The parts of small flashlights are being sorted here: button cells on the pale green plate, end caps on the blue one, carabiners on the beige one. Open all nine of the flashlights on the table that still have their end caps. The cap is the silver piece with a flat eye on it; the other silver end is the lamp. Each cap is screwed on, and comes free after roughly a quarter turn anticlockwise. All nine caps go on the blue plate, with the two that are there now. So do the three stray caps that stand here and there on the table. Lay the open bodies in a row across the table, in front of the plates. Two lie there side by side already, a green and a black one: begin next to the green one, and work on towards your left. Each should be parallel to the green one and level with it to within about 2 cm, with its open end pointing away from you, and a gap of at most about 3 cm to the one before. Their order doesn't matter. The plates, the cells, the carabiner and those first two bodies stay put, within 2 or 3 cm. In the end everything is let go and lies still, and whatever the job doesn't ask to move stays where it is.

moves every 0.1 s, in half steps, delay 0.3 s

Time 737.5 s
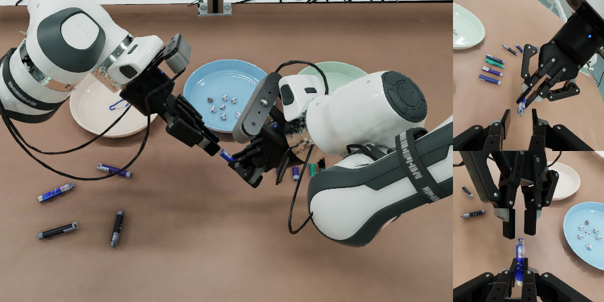C557 R507688365445580525541500591013e611566303 L499681368572560466504447415035e381582314

R494498506 L506504502
R494498506 L506504502
R494498506 L506504502
R494498504 L504506502
R496498502 L502506500
L500504500
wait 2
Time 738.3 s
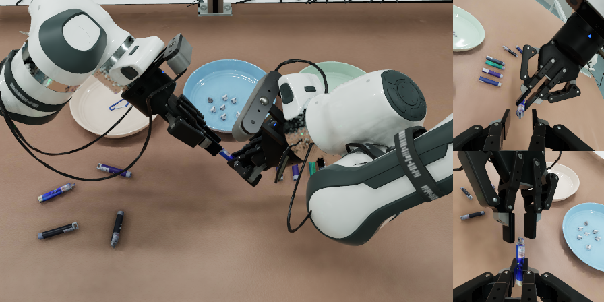C557 R507688366445580525542500591013e611566303 L500681368573560466503448415035e381582314

hold
L496502502502500500464
L498500502502500500464
L498500500500500500466
L498500498500500500481
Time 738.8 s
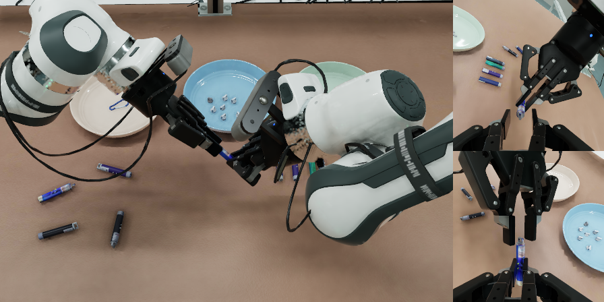C557 R506688366445580525542500591013e611566303 L500682368573559466503448415034e382582314

hold
hold
hold
hold
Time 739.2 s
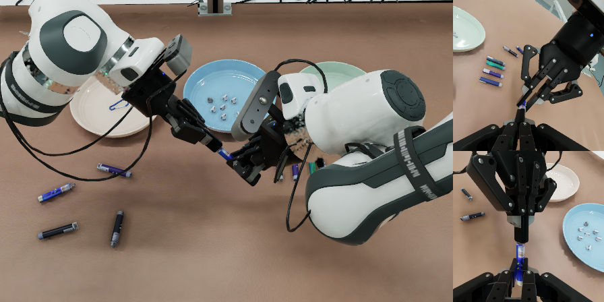C557 R506688366445580525542500591013e611566303 L500682368573559467503448415002e382582314

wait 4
L498500498467474517498
L496500498435448530498
L496498498410428543498
L496496500400420549498
R498496502 L494492500396418552498
R498496502 L494492502394416552498
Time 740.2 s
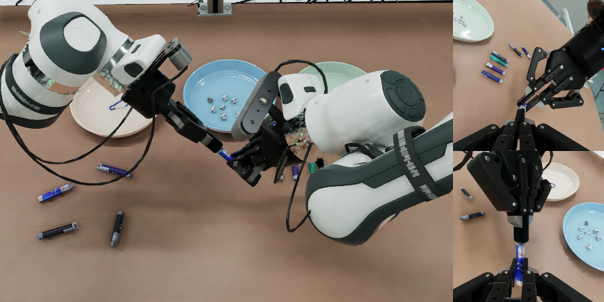C557 R507689365445580525542501591013e611566303 L500682368574558467525430433002e383582314

R498496502 L494490502394416552498
R498496500 L494490500394416552498
R498496500 L492490500394414550498
L494490500392414550498
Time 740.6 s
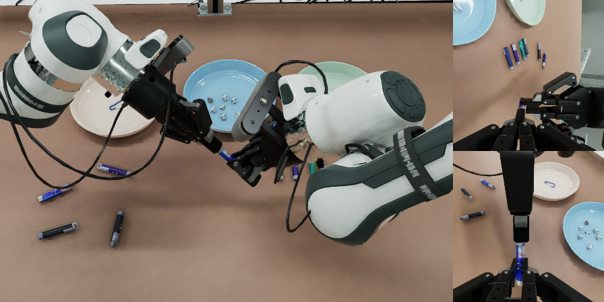C557 R507689365445580525542501591013e611566303 L500682368574559467558420488002e386581312

L494492500392414550498
L494492498392414550498
L494492498425442537498
L494492498457468523498
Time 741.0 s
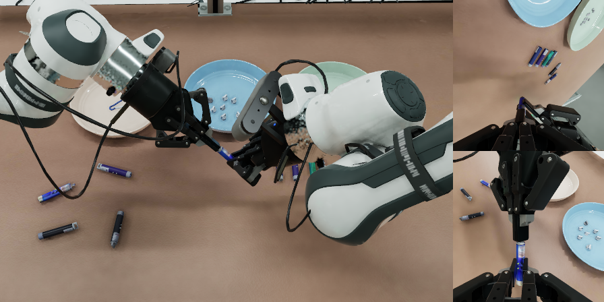C557 R507688366445580525542501591013e611566303 L500682368574559467563455563002e390579310

L494492498482486511498
L496492500490494506498
L496494498494496504498
L496494498496498504498
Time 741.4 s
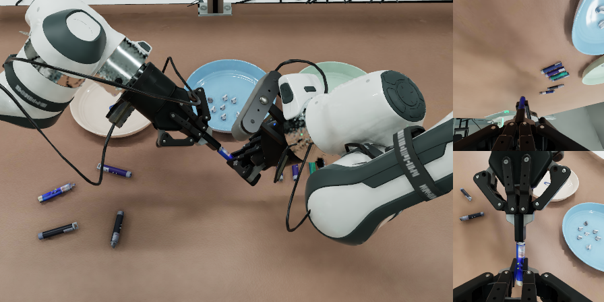C557 R506688366445580525542501591013e611566303 L500682368573559467550485585002e391579309

L496494498496498504498
L496494498496498504498
R502502496 L492490502
R504502496 L486486504
R508506494 L478478507
R512510492 L472472511
R518514491 L463466515
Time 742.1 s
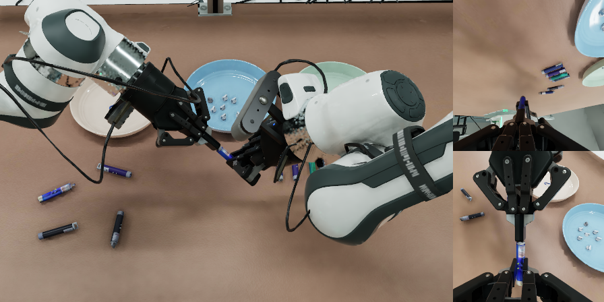C557 R506688366445579525542500591013e611566303 L499682368574559467549488586002e391579309

R524518491 L457460515
R538516509490510496490 L457458533496494508498
R551514530482518491490 L456460553496488512498
R549512532482520493490 L466470543496490512498
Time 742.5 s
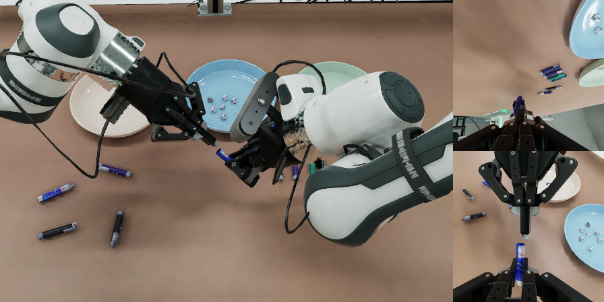C557 R506688364445580525541500591013e611566303 L496679371574559468548487587002e390577309

R549508538480526491490 L480484553496488514498
R545506536478530491490 L494498562493484518498
R543506534474532489490 L501508578493480522498
R533502525480526491490 L506516564495484520498
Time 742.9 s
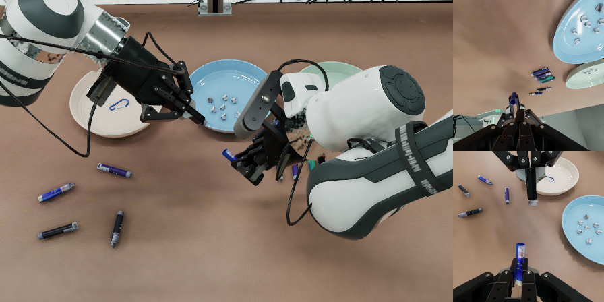C557 R509690366447582523544504590013e612566303 L493675379575561473543488590002e389576308

R531502525478528491490 L513524573493480520498
R531506523476532489490 L515530581491476520498
R533510523476534489490 L513530583491474522498
R535510527474540487490 L515530593489470522498
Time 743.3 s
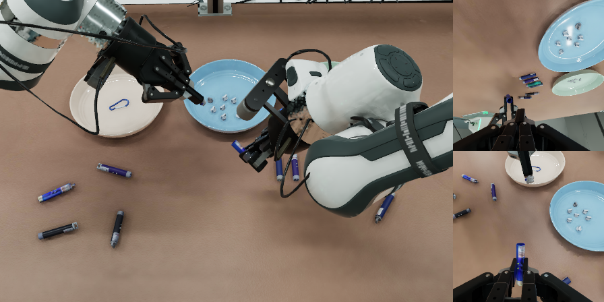C557 R512690370453586521554509584013e611565301 L492673388573565479534492594002e391578309

R535512527472542487490 L517530597485466521498
R531512523476536489490 L513528581487472518498
R529516523476540487490 L513532585485468518498
R531522523475544485490 L513536591485462520498
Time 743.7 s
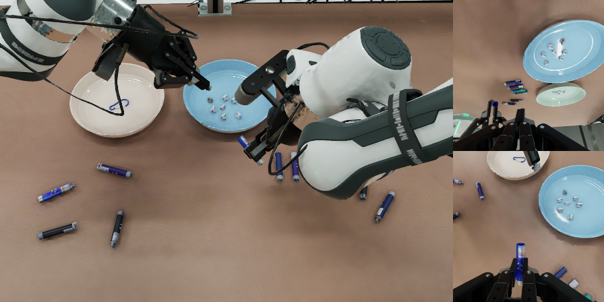C557 R515691373461590518565514574013e608564299 L495675399571569486520499598002e395583311

R531528523473550481490 L513542594481456519498
R529532523473552479490 L517544597481454519498
R525538525477552479490 L517552591479452517498
R521546527479552477490 L515558587479452515498
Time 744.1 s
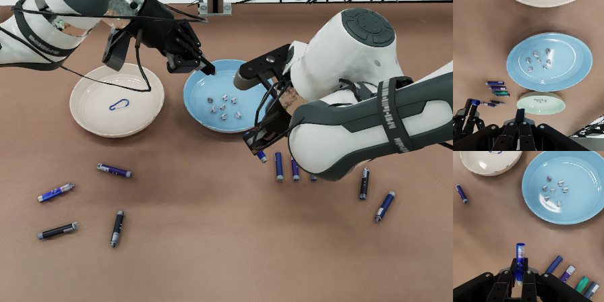C557 R518692375471595513580517557013e604564297 L497678412568573494499509600002e400593314

R521554527481552475490 L511568576480450513498
R521558529481554473490 L508574566482450513498
R521558529483552471490 L502578552482450511498
R521556531485550471490 L501578540482450511498
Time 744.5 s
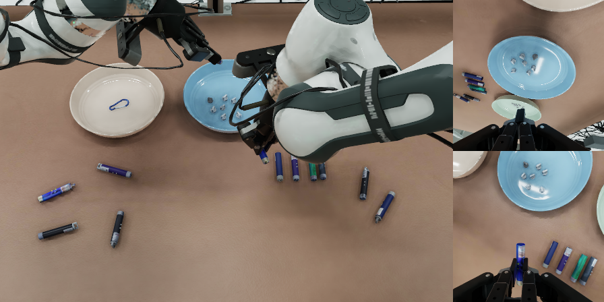C557 R519693374482598507593515534013e599566296 L500684423565576502474520594002e406605317

R521564533491542476490 L497574528484456509498
R521572533495532480490 L495570522486462510498
R523578531499522484490 L493564516490474508498
R525576527498514488490 L492558514494484506498
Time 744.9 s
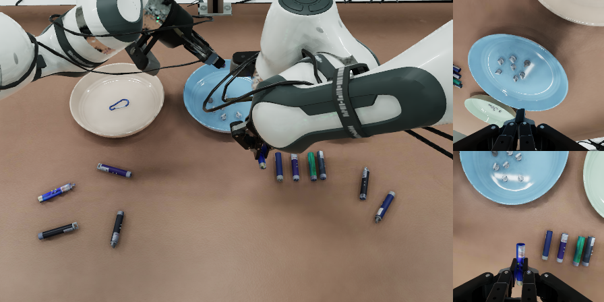C557 R519697374493600500599507511013e593571298 L501695428561579509451528583002e409615317

R527568527500510490490 L490550514498492506498
R525554527502508490490 L490538514500494506498
R523546527502508492490 L492532512500496504498
R521542527504506492490 L492528512500496504498
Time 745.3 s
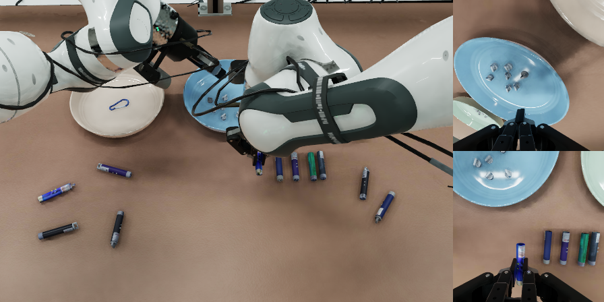C557 R519704375496600499600504504013e590576300 L502702428559580511444531577002e411620317

R521542527504506494490 L492528510
R521542527504506494490 L492526510
R523546527504506494490 L492522510
R523548527504506494490 L492516510
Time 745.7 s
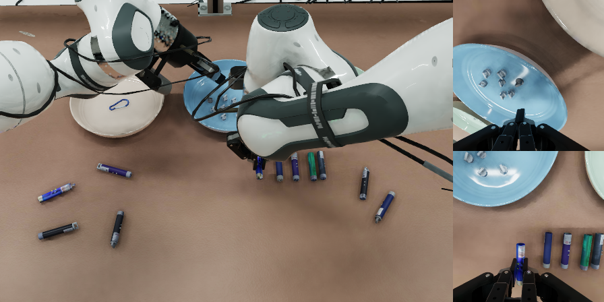C557 R519707375497600498600503504013e589578301 L501706429559580512443531576002e411624317

R521544527504506494490 L492512510
R521538527504506494490 L492508510
R521532527504506494490 L492508510500496504498
R521528527504506494490 L492508508500496506498
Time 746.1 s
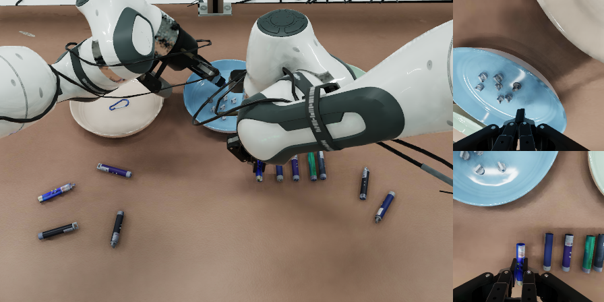C557 R519710375497600498600503504013e588579301 L501708429559580512443531576002e411626317

R521528527504506494490 L492510508500496506498
R519526523504506494490 L492510508500496506498
R515522519502504496490 L490510508500496506498
R513520516502504496490 L490512508500496506498
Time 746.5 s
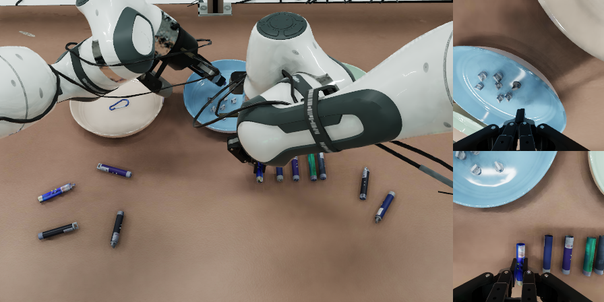C557 R520711376498600498600502503013e588580302 L502708429559580512443531576002e411626317

R513518516 L490512506500496506498
R513518516 L490512506498496506498
R514518514 L490512506498498506498
R516518515502504496490 L490512506498498506498
R516518515502504496490 L490512506498498506498
R516518515502504496490 L490512504498498506498
R516518515502504496490 L490512504498498506498
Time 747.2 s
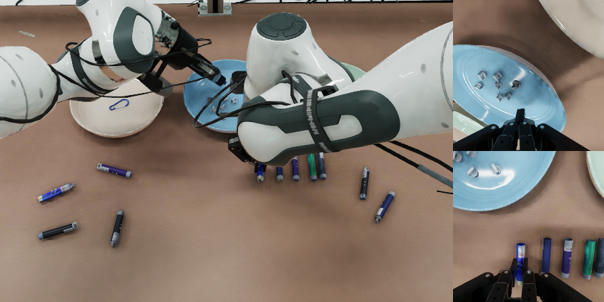C557 R520711376498600499600502503013e588580302 L502708429559580512443531576002e411627317

R516518515502504496490 L490512504498498506498
R512518512 L490512504498498506498
R506514510 L490512504498498506498
R502508506 L490512504498498506498
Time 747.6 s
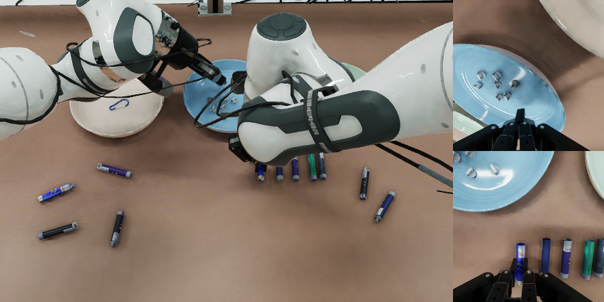C557 R521712377499600499600501502013e588581303 L502708430560579513443531576002e411627317

R500502504 L490510502498498506498
L490510502
L492506502
L494504502
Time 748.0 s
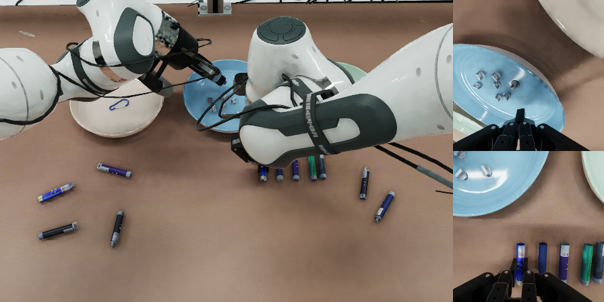C557 R522714378500600499600500501013e587582303 L501709430559580513442530576002e411628317

L494504500
L494504500
L492504500
L492502500
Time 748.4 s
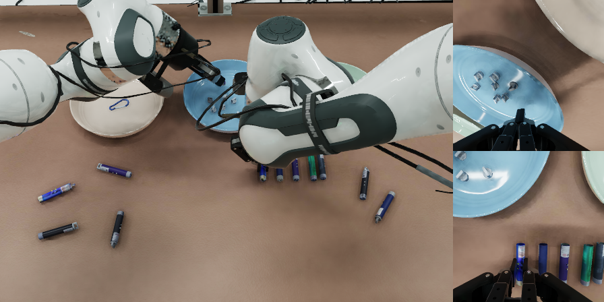C557 R522714378500600500600500501013e587582303 L501709430558580513442530576002e411628317

L492502500
L492502500
L492502500
L492502500
L494502500
L494502500
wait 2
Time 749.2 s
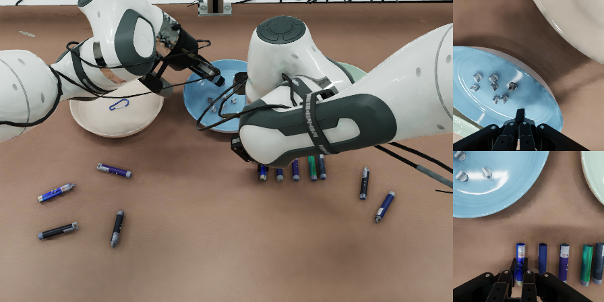C557 R522714378500600500600500501013e587582303 L501709430558581513442530576002e411628317

hold
hold
R500498498500500500514 L500500500500500500523
R500498498500500500513 L500500500500500500523
R500498498500500500513 L500500500500500500522
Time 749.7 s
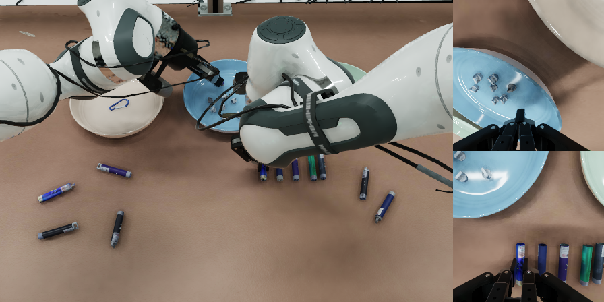C557 R522714378500600500600500501013e587582303 L500709430557581512442530576002e411628317

R500498498500500500505 L500498500500500500511
hold
hold
hold
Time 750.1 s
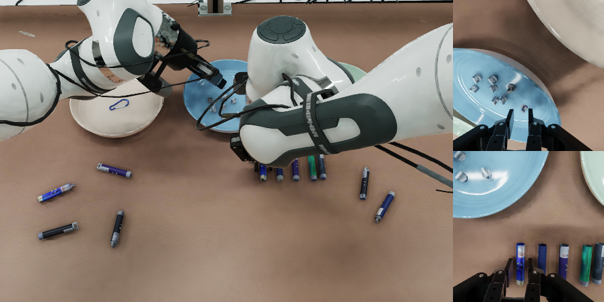C557 R522714378500600500600500501026e587582303 L500709430557581512442530576024e411628317

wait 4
R500462498 L500464500
R502426498 L500430500
R530396489500506500500 L496388494498506500500
R565380476498514498500 L490360486496510502500
R597404463496516498500 L477368467494512504500
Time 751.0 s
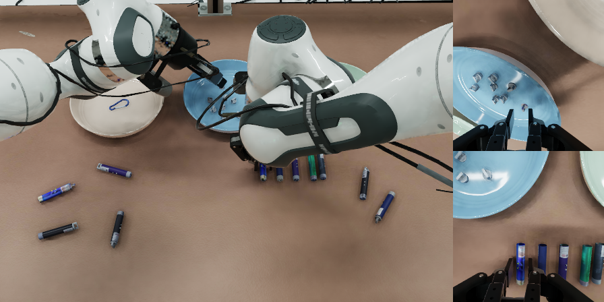C557 R522713379500600500600500501026e588581303 L501708431558581513442530576024e411627317

R618434454496516498500 L466390453494512504500
R622464446494516498500 L458414441492512504500
R594484453496512498500 L464450441494510504500
R586494457498512500500 L458464429494514504500
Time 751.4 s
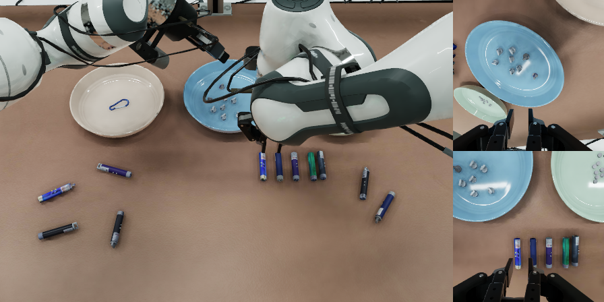C557 R527698379499600502600501496026e593572299 L501689431559580511445530578024e410617317

R583496459498514502500 L457470416496516502500
R593496459498514502500 L451468404496518500500
R579494465498512502500 L459470415496514498500
R581492465498514504500 L457468408494516496500
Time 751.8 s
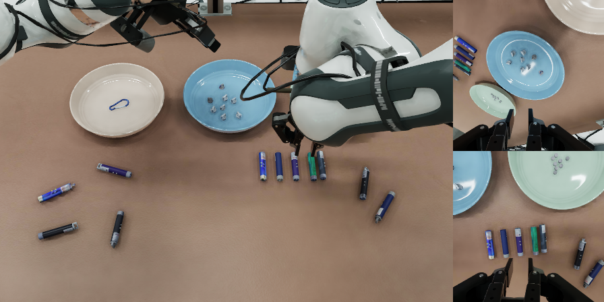C557 R543696374501600500599499489026e600563294 L496678426557582506448531580024e407601315

R583492463500514504500 L455468402494516494500
R591496461500516504500 L452468394494520492500
R575496465498514504500 L461474409496516492500
R565512466498514504500 L457474404496516492500
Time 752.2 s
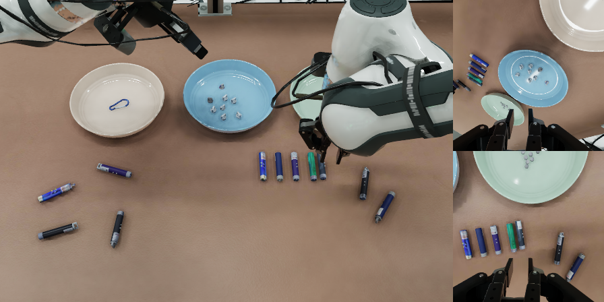C557 R554696371502600500599498483026e605559291 L490675417556583501453531582024e403589311

R557528470498514506500 L457472400496518492500
R555544470500516506500 L454472392494522492500
R543538475498514506500 L463476411496516492500
R527522481498512506500 L461474411496518490500
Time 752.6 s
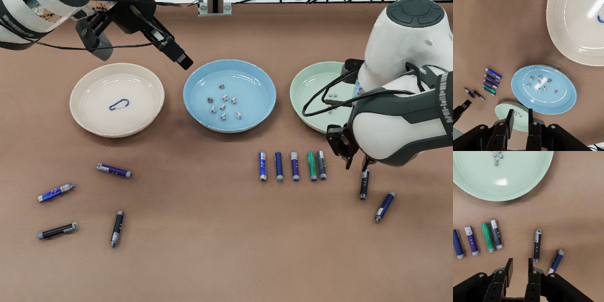C557 R565698368502600501597498478026e609557289 L484672407557582494460533585024e399579307

R508508488498508506500 L459474407496520488500
R500500494498506506500 L459474403496520488500
R498498496498506504500 L465476417496516488500
R498500494498506504500 L471476423496514488500
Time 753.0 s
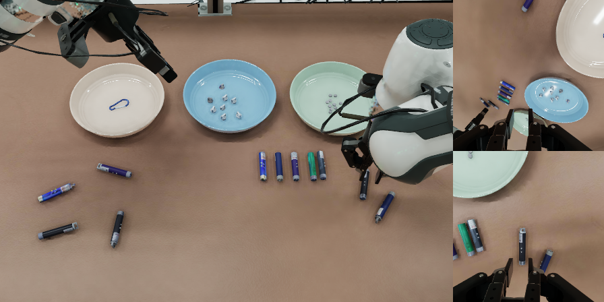C557 R571703366502600501597498474026e610557289 L478670398556582487467536588024e395573303

R498500494498506504500 L476478431498514488500
R498500494498506504500 L482480437498514488500
R498500494498504504500 L486482445498512488500
R498500494498504504500 L490482452500508490500
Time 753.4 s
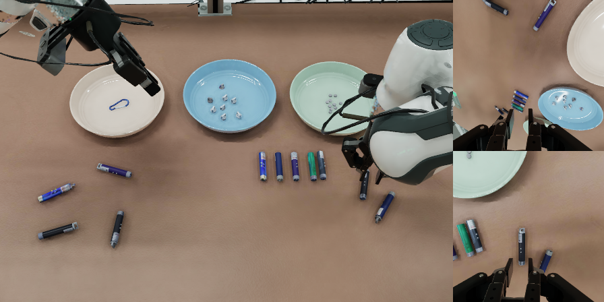C557 R571703366502600501596498474026e610557289 L472668389556580480476539589024e391568299

R498500494498504504500 L491484458500506490500
R498500494498504504500 L493484460500506490500
R498500494498504504500 L495484460500506490500
R498500494498504504500 L493484462500506490500
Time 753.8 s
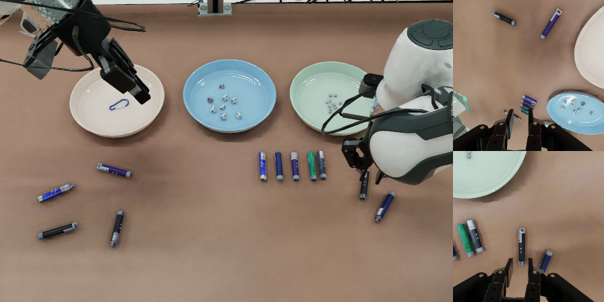C557 R571703366502600501596498473026e610557289 L469666383556579475482541590024e389565297

R498500496 L495486464500506490500
R500500496 L497488470502504490500
L501488474502502490500
L503488476502502490500
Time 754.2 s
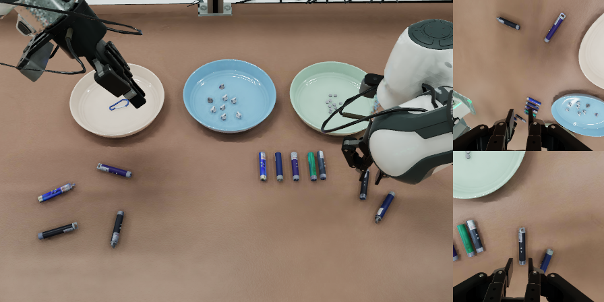C557 R570703366501600500596499471026e610557289 L467666380555579473484542590024e389564296

L505488478502502490500
L505488480502500490500
L505490480502500490500
L505490480502500490500
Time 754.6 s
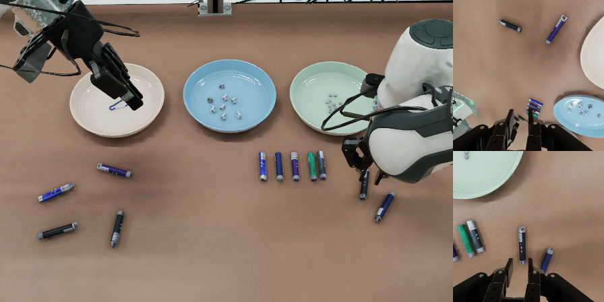C557 R570703365501600500596499471026e610557289 L467665380555579473485542590024e388564296

L507488480502500490500
L507488480502500490500
L507488480502500490500
L507488482502500490500
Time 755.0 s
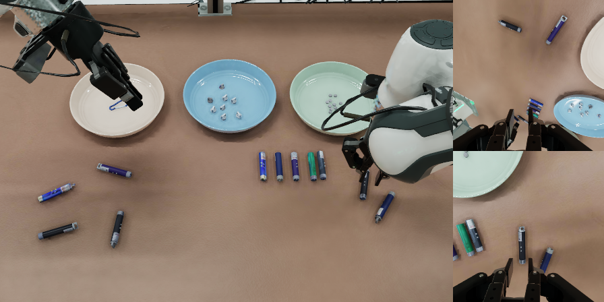C557 R571703365501600500596499471026e609557289 L467666380555579472486542590024e388564296

L507488482502500490500
L503490484502500494500
R502514506500504502513 L502492486502500494500
R506528512500506502513 L502494488
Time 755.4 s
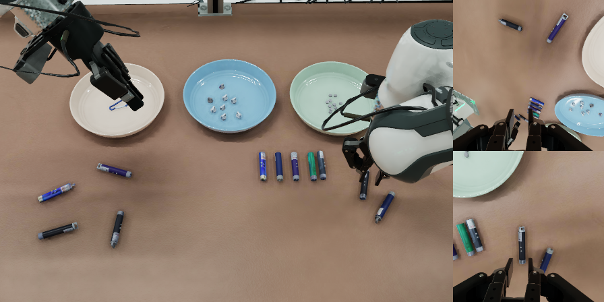C557 R571703365500600500596499472026e609557289 L467665379556578472487542590024e388563296

R508536514500506500513 L502496488
R507544516 L504496488
R503548516 L504496488
R502548514 L502496490
